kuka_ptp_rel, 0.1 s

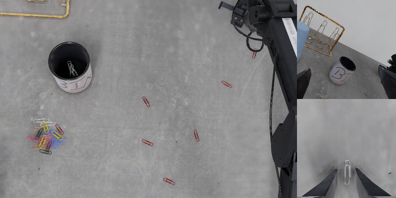R joints 2 146 127 -46 10 24, 590 -306 13, 40 -17 -90, -40 -92 0, 23. L joints 0 3 16 -17 14 -34, 220 254 220, 96 -25 -10, -15 -81 56, 88. Camera 154 -3 868, 27 -6 -96, 0 -100 6

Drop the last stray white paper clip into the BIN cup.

R: PTP_REL {A1 0.11, A2 -0.12, A3 -0.26, A4 0.27, A5 0.16, A6 0.01}
R: GRIP(5.5)
